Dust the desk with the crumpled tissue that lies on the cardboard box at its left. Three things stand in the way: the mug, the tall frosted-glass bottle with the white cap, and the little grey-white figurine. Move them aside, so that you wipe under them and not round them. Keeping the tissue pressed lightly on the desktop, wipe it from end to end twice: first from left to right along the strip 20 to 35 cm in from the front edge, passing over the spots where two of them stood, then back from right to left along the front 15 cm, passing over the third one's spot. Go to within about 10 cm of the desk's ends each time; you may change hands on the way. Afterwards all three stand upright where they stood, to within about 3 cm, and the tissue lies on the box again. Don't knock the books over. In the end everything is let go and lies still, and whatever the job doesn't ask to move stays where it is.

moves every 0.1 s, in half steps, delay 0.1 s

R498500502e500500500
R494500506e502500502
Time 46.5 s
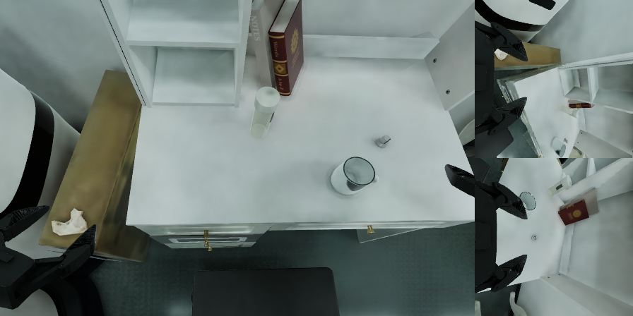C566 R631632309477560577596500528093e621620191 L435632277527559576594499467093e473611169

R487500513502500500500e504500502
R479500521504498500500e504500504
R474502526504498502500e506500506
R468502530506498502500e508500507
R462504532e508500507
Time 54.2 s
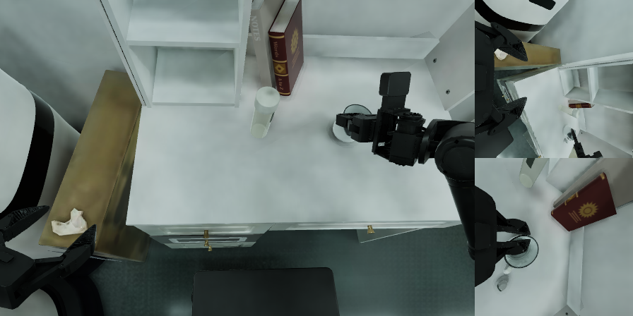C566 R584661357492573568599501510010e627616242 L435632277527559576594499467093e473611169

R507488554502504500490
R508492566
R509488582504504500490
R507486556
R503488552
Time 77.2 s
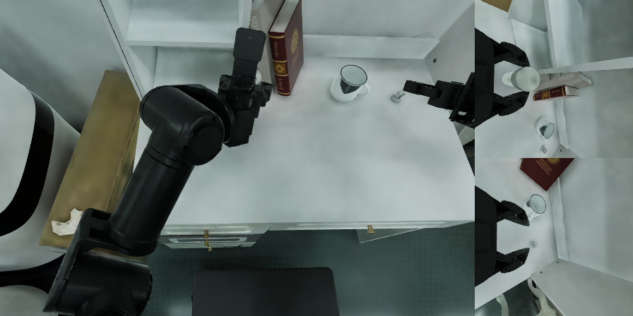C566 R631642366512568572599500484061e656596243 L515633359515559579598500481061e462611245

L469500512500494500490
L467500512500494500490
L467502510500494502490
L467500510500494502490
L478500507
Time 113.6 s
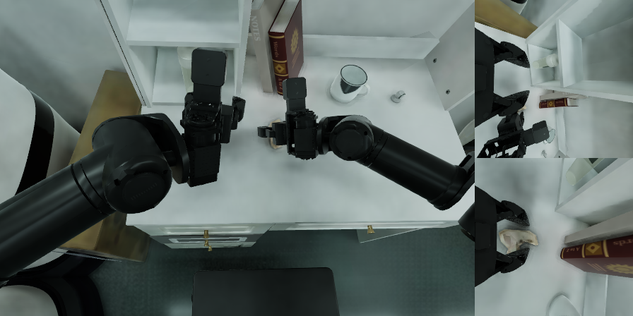C566 R539681352491583555599500515061e610601269 L499625341509558581599501489062e426580236

R500510498e500492506
R498510500e500492508
R502510502
R500500500
R500500500
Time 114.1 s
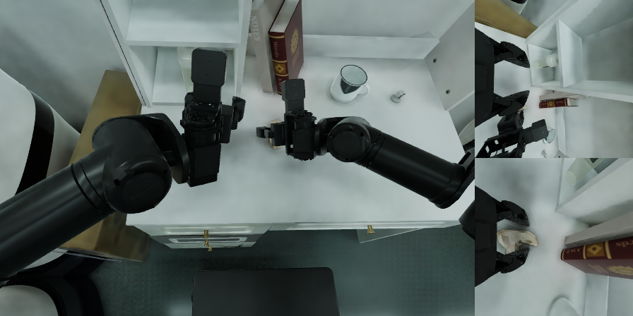C566 R538682353491583556599500515061e610600269 L499625341509558581599501489062e426580236

hold
hold
R498492498
R498484498
R500484502
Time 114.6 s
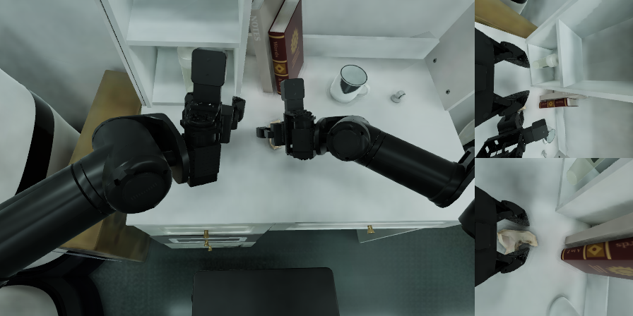C566 R538681352491583555599500516061e610600270 L499625341509558581599501489062e426580236

R502492504
hold
hold
hold
R500500500502500502460
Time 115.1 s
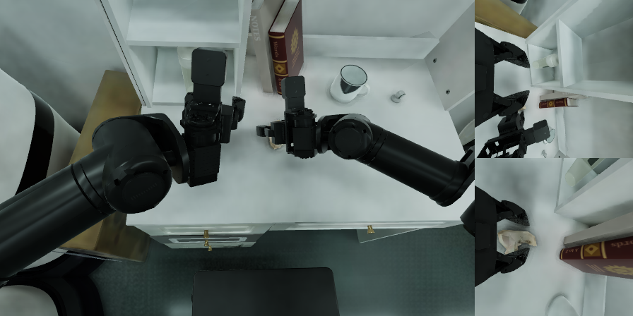C566 R538680352491583555599500515061e610599270 L499625341509558581599501489062e426580236

R500500500502500502460
R502502500500500500460
R500500500500500500478
R500500500500500500481
R498500500500500500481
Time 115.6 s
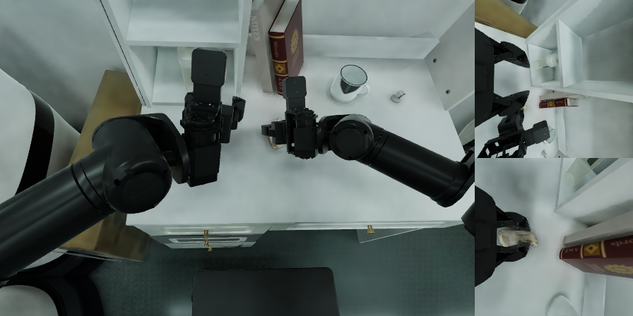C566 R538680353491583556599500515032e611600270 L499625341509558581599501489062e426580236

R498500500500500500481
hold
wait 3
R518500499
R536502500500502500490
R560508500500504500490
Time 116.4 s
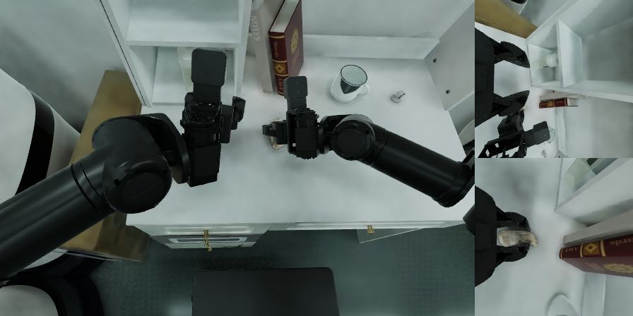C566 R542680353492582556599500515031e613600269 L499625341509558581599501489062e426580236

R568508500500506502490
R548510499
R550510495
R564510490498502498490
R562510492498504496490
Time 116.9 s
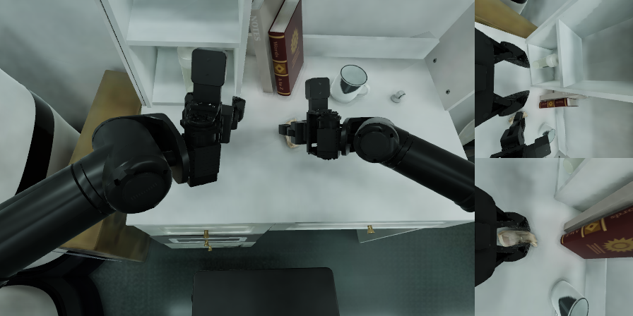C566 R555680354492582557599501512031e624600266 L499625341509558581599501489062e426580236

R558510490498504498490
R569510488498504500490
R564510492
R562510490498504498490
R567510488496504498490
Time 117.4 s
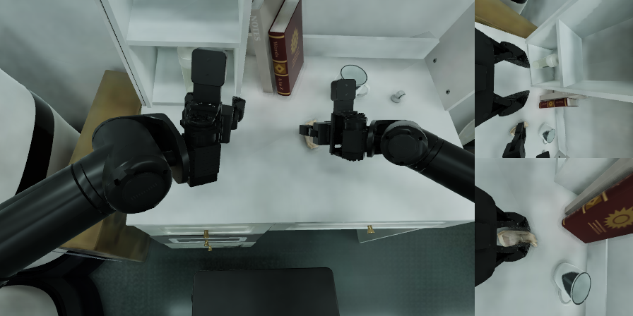C566 R568680353493582557600502509031e634598263 L499625341509558581599501489062e426580236

R562510490
R561510488498504498490
R567510486498504498490
R560510490
R560510490498504498490
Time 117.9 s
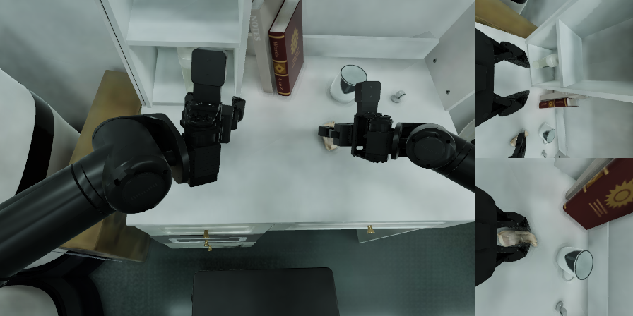C566 R584680352496582557600501505031e643596259 L499625341509558581599501489062e426580236

R569510486498504500490
R563510488
R561510488498504498490
R567510486498504498490
R561510488498504498490
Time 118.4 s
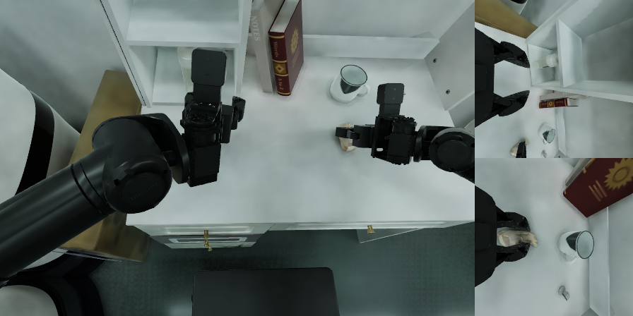C566 R598680352497582558600502502031e651593255 L499625341509558581599501489062e426580236

R559510488496504498490
R567510486496504498490
R563510488
R559510488498504498490
R567510488498506500490
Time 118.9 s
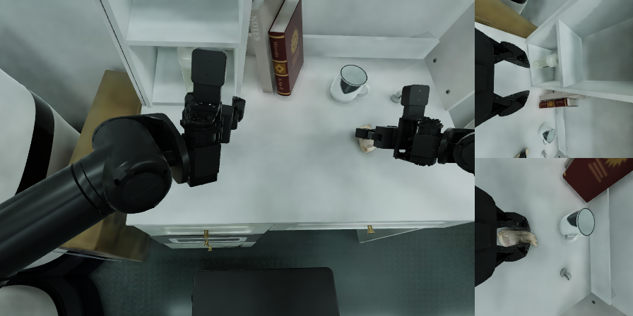C566 R611680351498582557600502500031e657589251 L499625341509558581599501489062e426580236

R563510488498506498490
R564510490498506498490
R570510490498506498490
R566510490496506496490
R564510492496506498490
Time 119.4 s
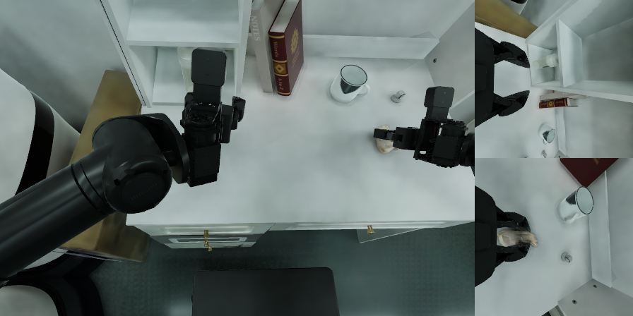C566 R626680351502582557600502495031e662586247 L499625341509558581599501489062e426580236

R572508492498508498490
R570508492498508496490
R560508490498506498490
R568508492498506500490
R558508492498506498490
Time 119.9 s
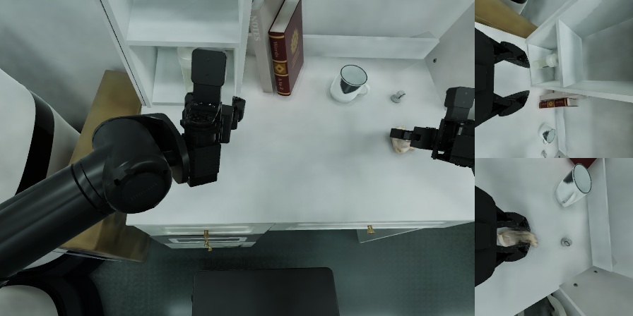C566 R640680351504582557599503490031e665583245 L499625341509558581599501489062e426580236

R550508493496506498490
R552508493
R566508492
R564508490498504496490
R554508491
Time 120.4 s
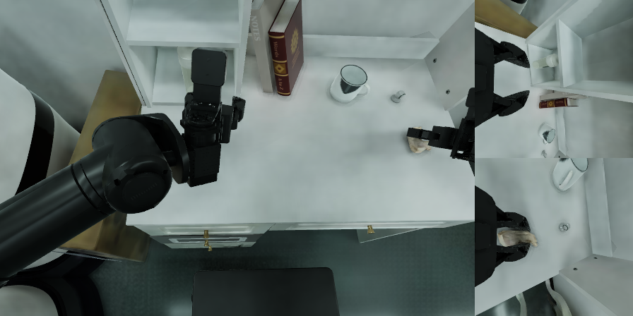C566 R652680351505582557599503487031e667581244 L499625341509558581599501489062e426580236

R554508491
R556508491
R554508491
R553508489
R555508487
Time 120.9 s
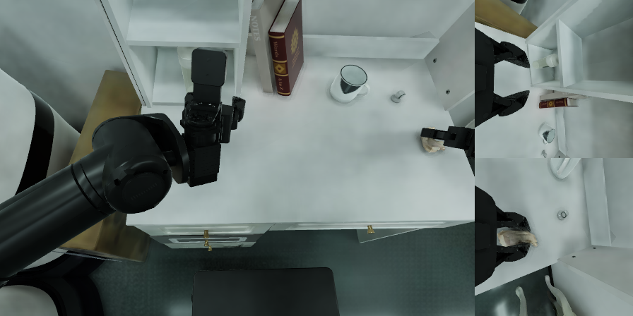C566 R664680351505582557599503487031e668579242 L498625341509558581599501489062e426580236

R551508475498502496490
R548508463
R531508448
R518508439
R506512441
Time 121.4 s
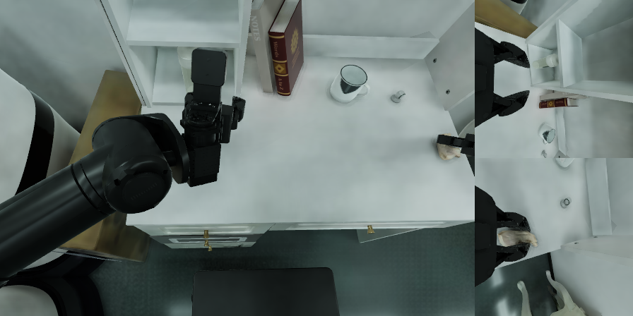C566 R673680343507582557599501485031e672576238 L498625341509558581599501489062e426580236

R501514450
R499514454
R498514466
R498514468
R498512466
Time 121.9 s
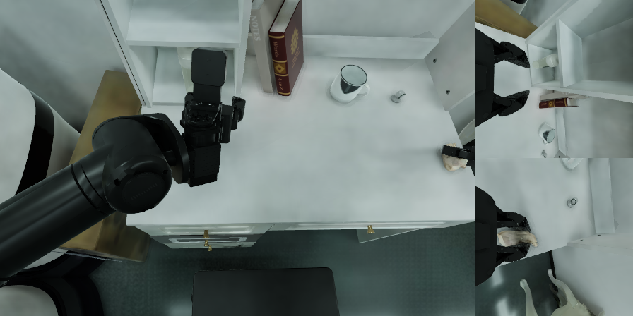C566 R674680337507581558599501485031e675572232 L498625341509558581599501489062e426580236

R498514466
R498514470
R498514472
R498514474
R498514474
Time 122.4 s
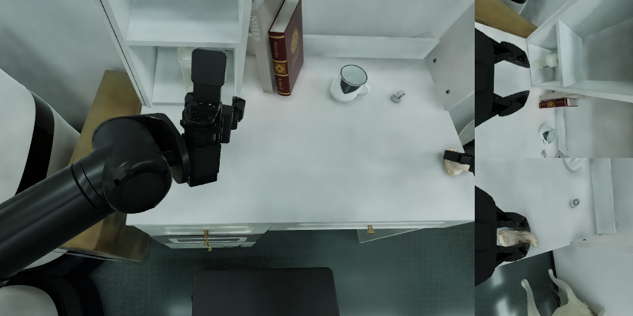C566 R674680333507581558599501486031e676570230 L498625341509558581599501489062e426580236

R498514474
R498514474
R499514478
R497514482
R497512482
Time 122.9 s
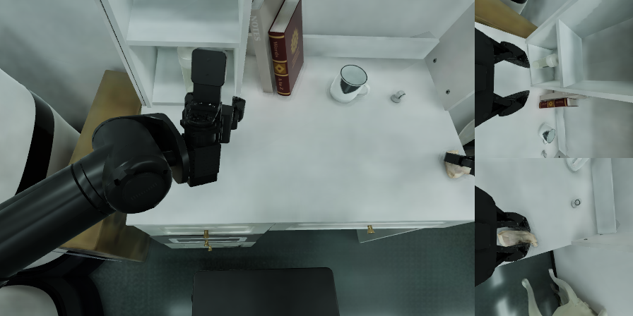C566 R674680331507581558599501486031e676569229 L498625341509558581599501489062e426580236

R497512484
R500500500500500500490
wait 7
R496500468498500500490
R492500438494500500490
R495506446494500498490
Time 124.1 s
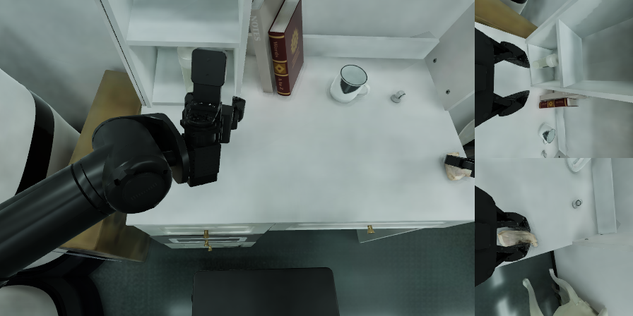C566 R673680326508582556599501485031e677567228 L498625341509558581599501489062e426580236

R482508463
R468506464
R454508469
R447508477496496502490
R439506486496496504490
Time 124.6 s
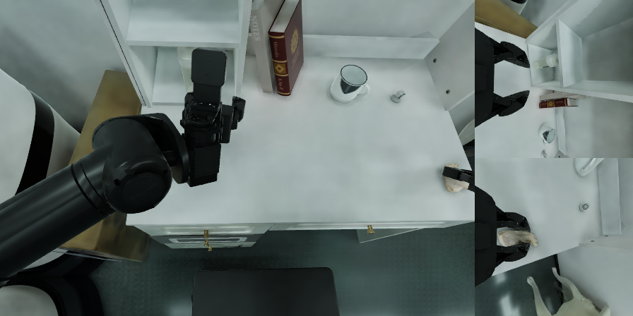C566 R667680320509582556599499485031e678564225 L498625341509558581599501489062e426580236

R437506490
R431506492498496502490
R423506493498494502490
R415506491498492504490
R413504489498492504490
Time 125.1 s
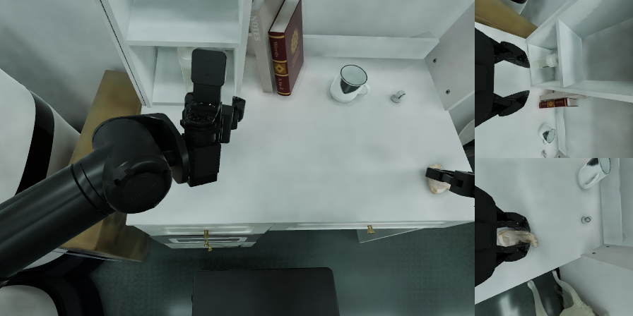C566 R653680319508582556599499487031e677567226 L498625341509558581599501489062e426580236

R413504487498492502490
R413504489498490502490
R435504492498492502490
R437504492498492502490
R427504490498492502490
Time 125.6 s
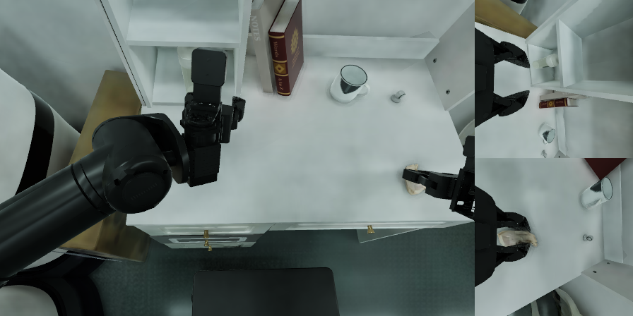C566 R637680318505582556600499493031e675572228 L498625341509558581599501489062e426580236

R433504490498494504490
R435504490498492502490
R429502490498492500490
R435502490498492504490
R437502492498492502490
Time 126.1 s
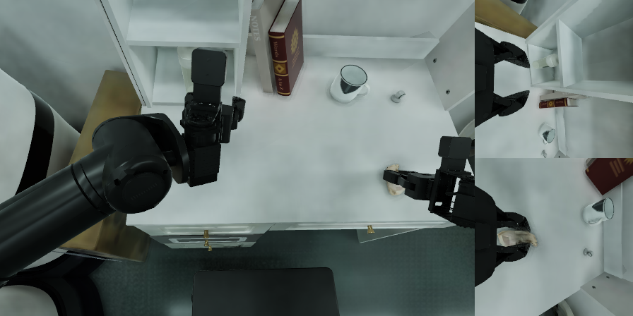C566 R620680317501583556600500498031e673578231 L498625341509558581599501489062e426580236

R432502494500492500490
R433502492500492504490
R441502492498492502490
R433502492498492500490
R435502492498492502490
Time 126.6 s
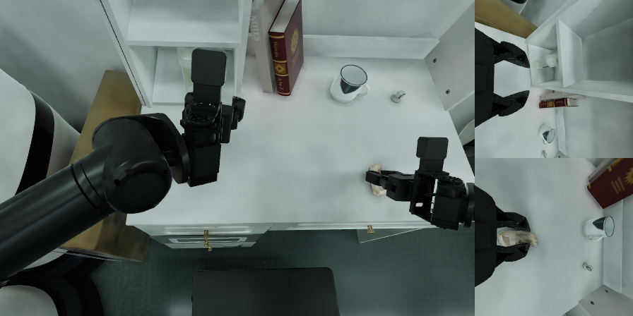C566 R606680317498583556600500503031e669584235 L498625341509558581599501489062e426580236

R439502492498492502490
R433500492500492500490
R441500492498494502490
R441500492498494502490
R434500496500494500490
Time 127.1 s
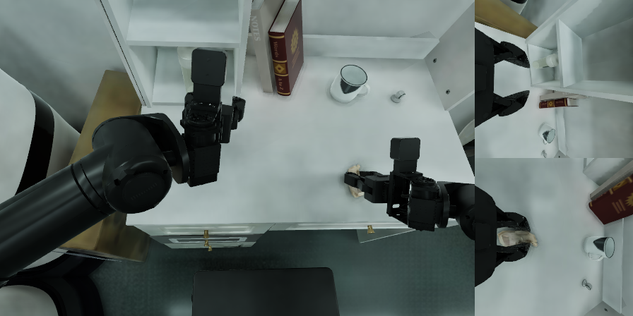C566 R592680316495583556600500508031e663591239 L498625341509558581599501489062e426580236

R442500496
R446502497500496500490
R440502500500496500490
R444500495
R448500495498496500490
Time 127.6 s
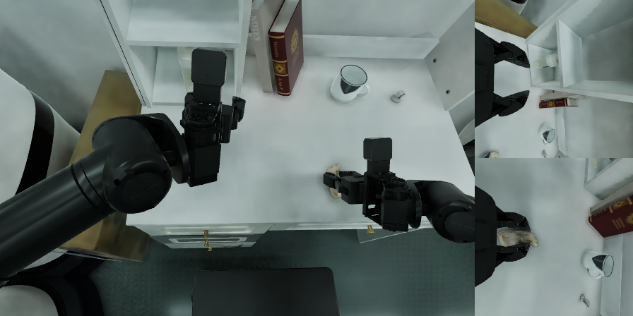C566 R577680315493583556599501512031e655598244 L498625341509558581599501489062e426580236

R440500498
R444500497
R448502497500496502490
R440502500
R448500497
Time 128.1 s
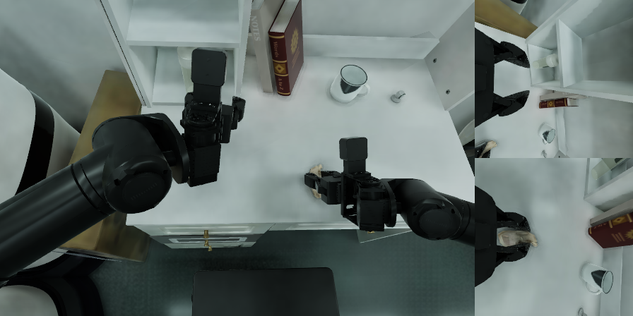C566 R562680315492583555599501514031e645603248 L498625341509558581599501489062e426580236

R446500495500496500490
R440502500
R446500497
R448500497500498500490
R440502500500498500490
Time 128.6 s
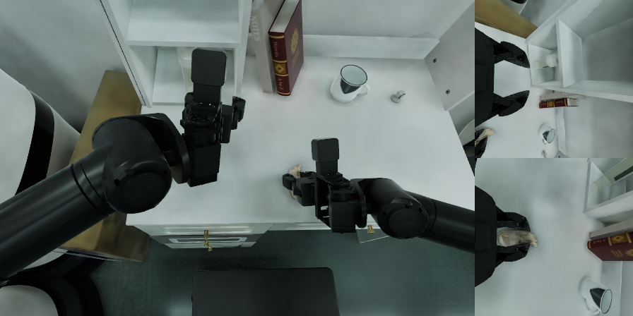C566 R549680315491583556599500516031e634608251 L498625341509558581599501489062e426580236

R446500497
R452502499500496500490
R444502499
R448500497
R458500499
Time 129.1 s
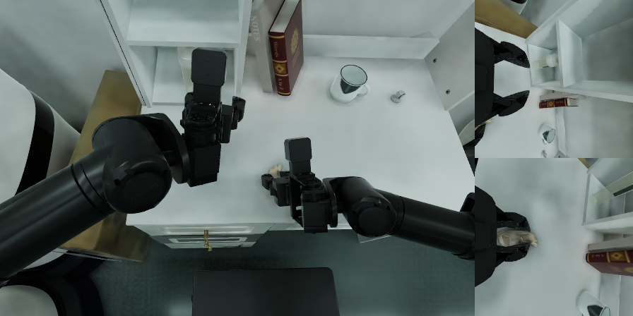C566 R534680314489583555598501518031e623610254 L498625341509558581599501489062e426580236

R466502500500498498490
R468500498
R476500501
R482500501
R486500501
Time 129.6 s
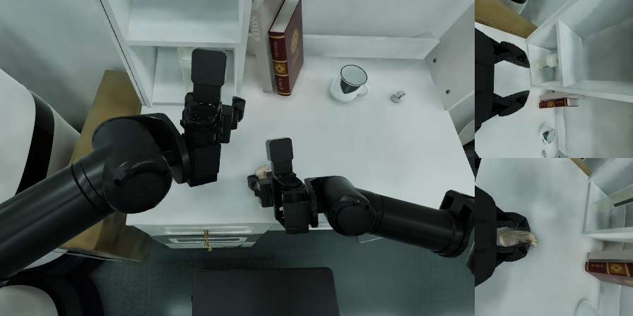C566 R526680313489583555598500519031e616611256 L498625341509558581599501489062e426580236

R488500503
R488500503
R490500503
R492502502
R492502502500498500490
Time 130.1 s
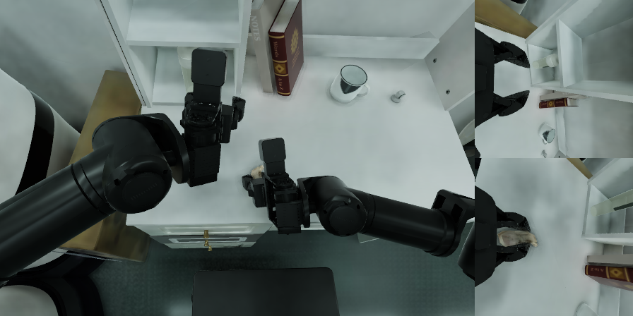C566 R523680313489583555598500519031e612611256 L498625341509558581599501489062e426580236

R492500502
hold
hold
hold
R502502500
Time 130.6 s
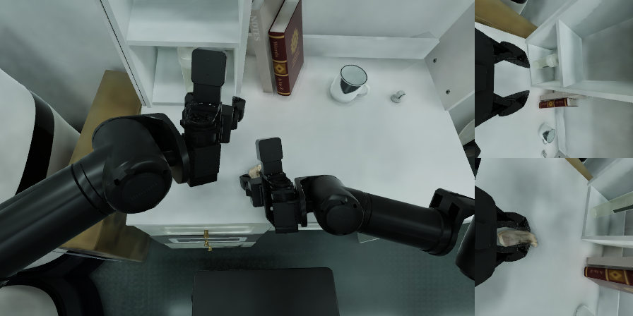C566 R522680314489583555598500520031e611611256 L498625341509558581599501489062e426580236

R500500500
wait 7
R500500500500500500531
R500500500500500500531
R500498500500500500526
R500496500500500500510
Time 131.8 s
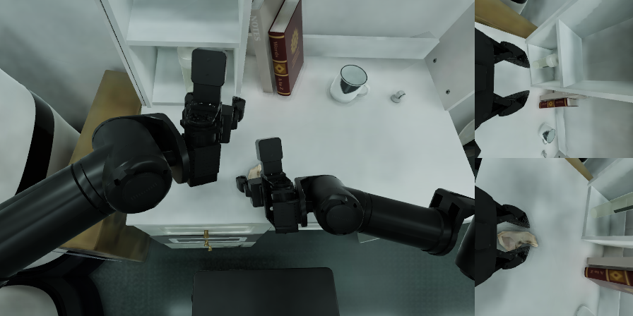C566 R522680313488583554598500520059e612611257 L498625341509558581599501489062e426580236

R502472498
R502446494
R522420507510500503500
R549410515516502505500
R567410522518502503500
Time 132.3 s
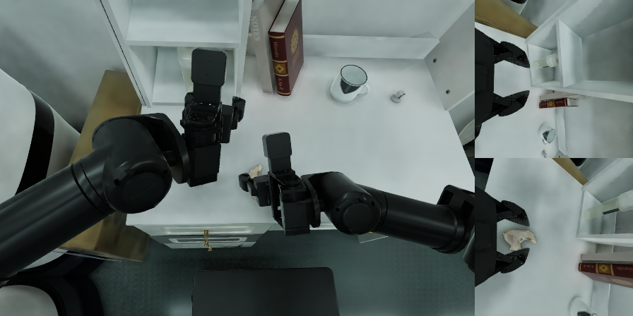C566 R528667313489580558598500520061e619609257 L498625341509558581599501489062e426580236

R568410524518502505500e578470505
R570410526520502505500
R572412526520502505500
R570412524520502505500
R572410526520502505500
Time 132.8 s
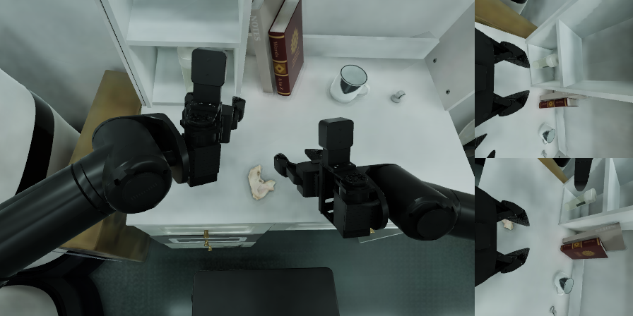C566 R547645319487569571598500518061e639601256 L498625341509558581599501489062e426580236

R570410524518500505500
R570410526520502505500
R555428521516502503500
R541444514512500503500
R520468507506500502500
